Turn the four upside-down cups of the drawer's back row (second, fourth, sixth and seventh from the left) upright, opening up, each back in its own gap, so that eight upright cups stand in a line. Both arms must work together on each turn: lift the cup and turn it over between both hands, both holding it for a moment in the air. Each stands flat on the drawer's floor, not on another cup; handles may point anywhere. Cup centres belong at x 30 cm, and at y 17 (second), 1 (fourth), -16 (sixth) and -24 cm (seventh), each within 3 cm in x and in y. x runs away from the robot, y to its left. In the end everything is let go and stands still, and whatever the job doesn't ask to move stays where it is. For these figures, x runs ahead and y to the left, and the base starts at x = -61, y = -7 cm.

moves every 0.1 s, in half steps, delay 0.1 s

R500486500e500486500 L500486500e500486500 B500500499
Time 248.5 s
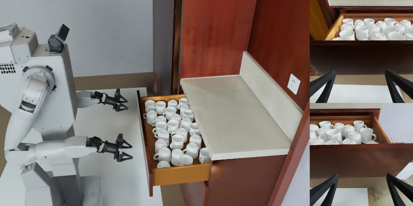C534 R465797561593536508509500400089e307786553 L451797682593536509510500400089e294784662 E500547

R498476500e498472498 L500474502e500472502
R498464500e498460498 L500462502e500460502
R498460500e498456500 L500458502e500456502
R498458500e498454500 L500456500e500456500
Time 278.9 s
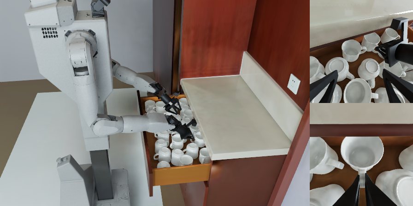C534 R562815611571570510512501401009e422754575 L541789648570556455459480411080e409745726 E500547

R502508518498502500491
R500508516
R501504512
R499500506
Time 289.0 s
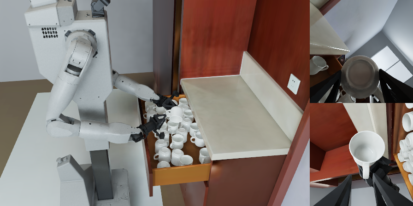C534 R515765604579487559488592536039e367746565 L534763621552479417439423482067e407751707 E500547

L500496500
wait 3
R505498509502498504500
R510500517503496506500
R514498522504496504492
R514496520504498502492e518502482
R517492514502498502495e519502476
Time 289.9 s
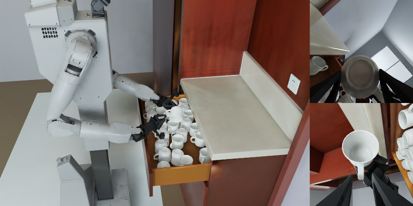C534 R516767607579488560484591539030e368746564 L534763621552479417439423482067e407751707 E500547

R511494509
R514492502498500500495
R515492508500500500495
R515492510
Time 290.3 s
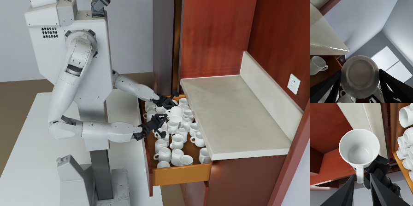C534 R518767609578490561482591538026e370747562 L534763621552479417439423482067e407751707 E500547

R513490508e513500491
R507492507e509498489
R504494504
R504494498
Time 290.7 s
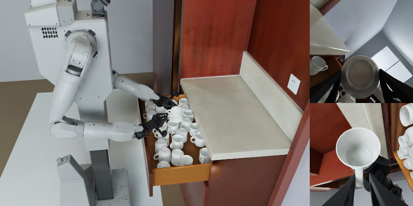C534 R519766611578490561482591538026e371747562 L534763621552479417439423482067e407751707 E500547

R504494498
R504492498
R502494498
R502496498
R502496500
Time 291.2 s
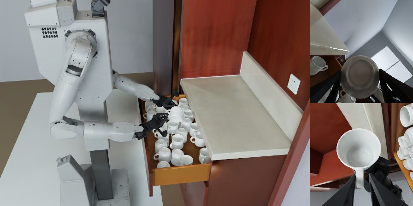C534 R519766610578490561482591538026e372747562 L534763621552479417439423482067e407751707 E500547

R500496502
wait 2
R500498500500500500474
R500498500500500500474
R498498502500500500488
R498498500500500500491 L500496500
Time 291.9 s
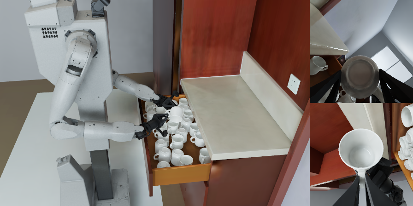C534 R519766610578489561483591538009e372748562 L534763621552479417439423482067e407751707 E500547

R500498500500500500491 L500496500
R500498500500500500491 L500496500
hold
hold
hold
hold
hold
L500496500
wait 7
L500496500500502500516
L500496500500502500516
L500498500500500500513
